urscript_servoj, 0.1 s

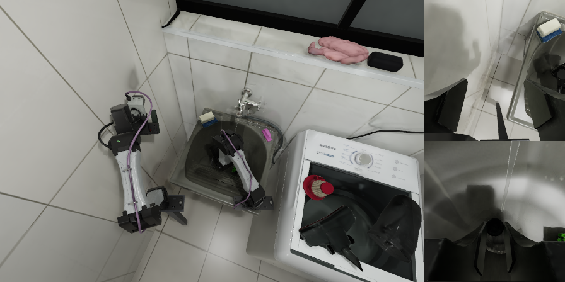R joints 32 145 44 54 51 41, 373 -130 -135, 79 -42 -46, -48 -88 -3, 25. L joints 16 58 75 -50 14 9, 278 270 318, 84 -2 -53, -1 -100 1, 87. Camera -192 -15 985, 50 0 -87, 0 -100 0
servoj([0.5650, 2.5349, 0.7745, 0.9509, 0.8861, 0.7090]) # right
rq_move(182) # right
servoj([0.2720, 1.0105, 1.3037, -0.8738, 0.2463, 0.1495]) # left
rq_move(0) # left

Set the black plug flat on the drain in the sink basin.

servoj([0.5579, 2.5795, 0.7916, 0.9585, 0.9035, 0.7069]) # right
rq_move(255) # right
